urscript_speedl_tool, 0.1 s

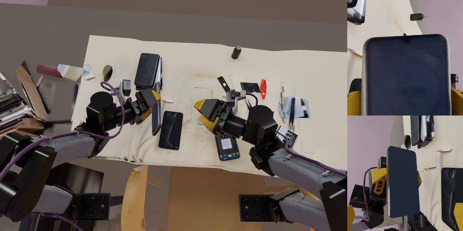R 83 693 229, -84 25 47, 25 97 -8, 93. L -64 727 271, 82 32 48, 31 -94 11, 80. Camera 823, 0 95 30, 100 0 0

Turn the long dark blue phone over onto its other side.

speedl(in_tool([-0.018, 0.021, 0.027, 0.06, 0.01, 0.09]), a=5) # right
rq_move(0) # right
speedl(in_tool([-0.010, 0.000, 0.017, -0.13, 0.02, -0.06]), a=5) # left
rq_move(76) # left
